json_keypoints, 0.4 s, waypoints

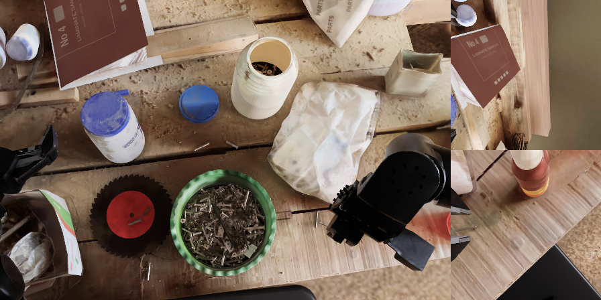R 263 -216 41, 0 0 -100, -74 67 0, 25. L 462 317 282, 92 -30 -27, -30 -95 3, 107. Camera 191 23 898, 29 -3 -96, -10 -99 0
{"right": {"points": [263.5, -216.1, 160.7, 280.1, -230.7, 40.6, 246.8, -200.8, 40.7]}, "left": {"points": [352.4, 352.4, 314.5, 443.3, 256.5, 284.0, 481.4, 377.2, 280.5]}}

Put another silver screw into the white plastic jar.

{"right": {"points": [265.9, -206.5, 151.3, 285.0, -219.4, 31.3, 247.0, -193.4, 31.3]}}
